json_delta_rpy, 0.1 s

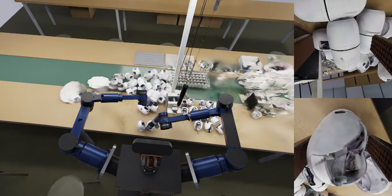R 344 3 80, 17 22 -96, -76 64 1, 68. L 570 6 119, 60 -21 -77, 48 87 14, 73. Camera -183 19 1285, 55 3 -83, 9 -100 3

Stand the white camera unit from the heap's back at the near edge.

{"right": {"position": {"x": -0.1, "y": 0.0, "z": -0.9}, "grip": 0.77}, "left": {"position": {"x": 1.0, "y": 0.3, "z": -1.5}, "rotation": {"roll": -0.1, "pitch": -0.3, "yaw": 2.4}, "grip": 1.00}}
